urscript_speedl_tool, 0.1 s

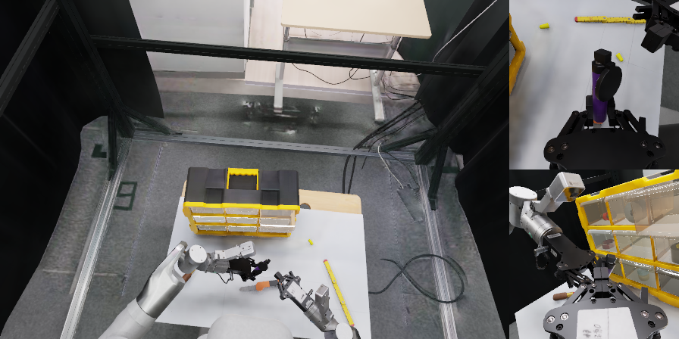R 102 1118 225, -72 -16 67, 63 24 74, 0. L 36 1172 259, 80 60 3, 18 -19 -97, 16. Camera 1346, 2 87 49, 100 -2 0

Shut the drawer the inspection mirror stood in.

speedl(in_tool([0.017, 0.023, 0.033, -0.15, -0.24, -0.63]), a=5) # right
rq_move(255) # right
speedl(in_tool([-0.010, -0.019, -0.011, 0.00, 0.00, 0.00]), a=5) # left
rq_move(255) # left
